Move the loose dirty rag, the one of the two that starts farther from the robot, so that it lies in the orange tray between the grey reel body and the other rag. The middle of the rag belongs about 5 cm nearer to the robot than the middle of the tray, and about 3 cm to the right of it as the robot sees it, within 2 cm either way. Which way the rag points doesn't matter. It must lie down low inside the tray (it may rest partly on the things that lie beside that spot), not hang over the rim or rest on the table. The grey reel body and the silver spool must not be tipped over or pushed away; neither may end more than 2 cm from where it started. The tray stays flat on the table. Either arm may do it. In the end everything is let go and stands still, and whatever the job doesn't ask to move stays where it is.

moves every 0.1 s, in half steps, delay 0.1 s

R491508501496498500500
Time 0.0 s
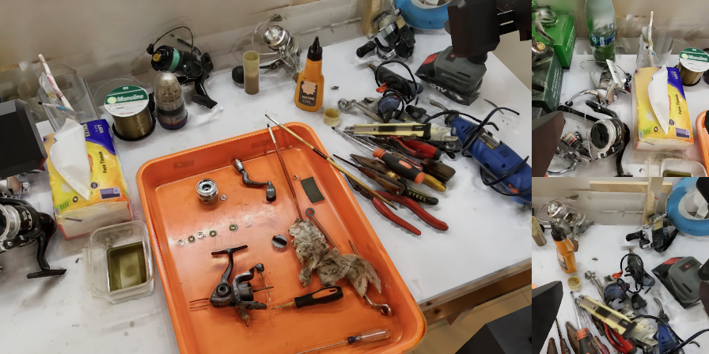C554 R568593383471562573594504534087 L423598330470559575594503535087

R465530500486494498500
R431556494473488497500
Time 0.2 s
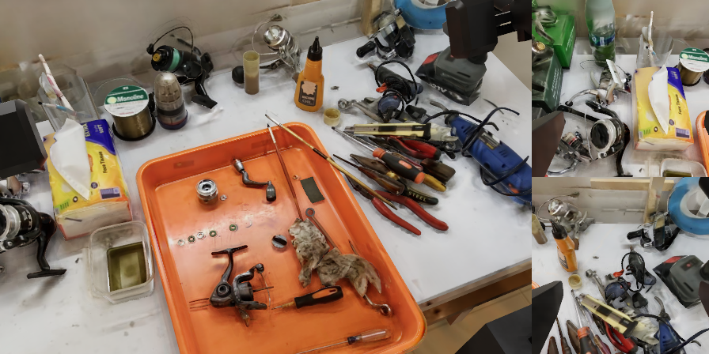C554 R565595383469565570593505536086 L423598330470559575594503535086

R399582483461484494500
R378604465450480490500
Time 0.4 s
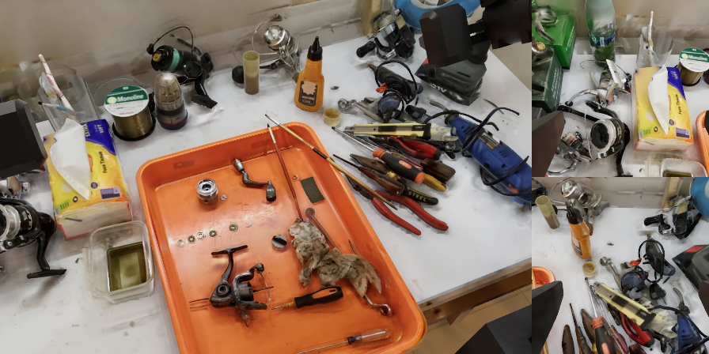C554 R556603382467574559591508541086 L423598330470559575594503535086

R368620444447478482500
R369630420446480475500
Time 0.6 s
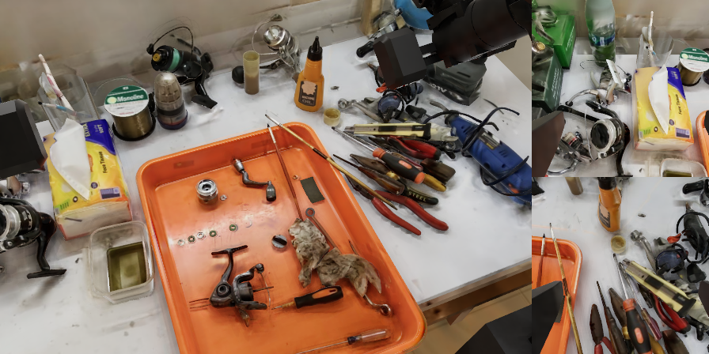C554 R542615377468586541588511546086 L423598330470559575594503535086

R377630400451480468500
R397624389457482464500
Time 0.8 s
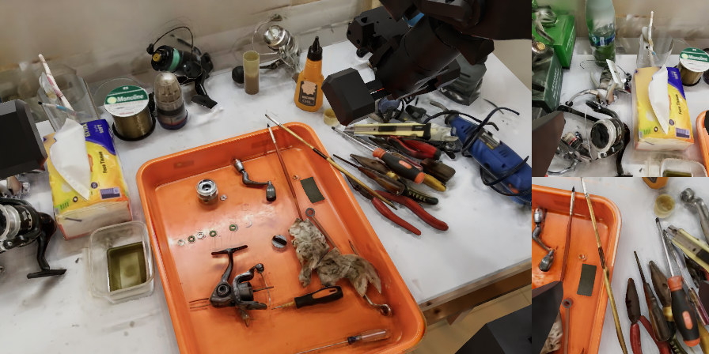C554 R530628368476594523586510550086 L423598330470559575594503535086

R420614388464484463500
R444596398472486464500
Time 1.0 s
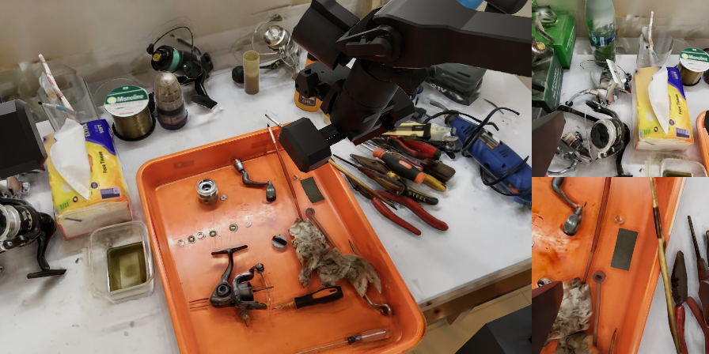C554 R521640357488599509584506554086 L423598330470559575594503535086

R465572418481490472500
R483542449490494483500
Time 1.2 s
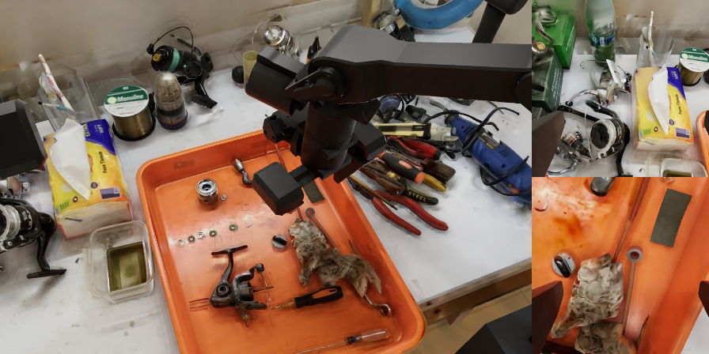C554 R517648348498600501582501557086 L423598330470559575594503535086

R493516482497498492500
R496502498
